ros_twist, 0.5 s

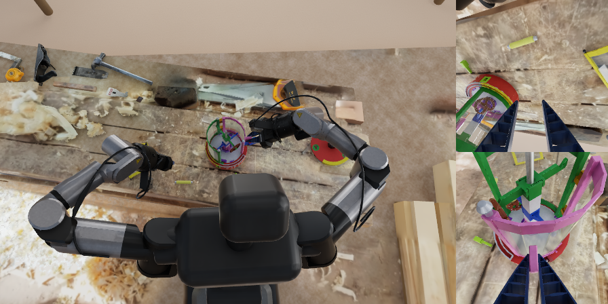R 401 -80 125, -1 70 -71, 100 2 1, 10. L 313 242 149, 13 -32 -94, 38 89 -25, 32. Camera -14 33 1271, 30 -2 -95, -5 -100 1

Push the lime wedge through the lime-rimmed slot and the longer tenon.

right_twist: {linear: {x: 0.000, y: 0.000, z: 0.000}, angular: {x: 0.00, y: 0.00, z: 0.00}}
right_gripper: {position: 0.000}
left_twist: {linear: {x: -0.031, y: -0.206, z: -0.077}, angular: {x: 0.06, y: 0.29, z: 0.00}}
left_gripper: {position: 0.032}
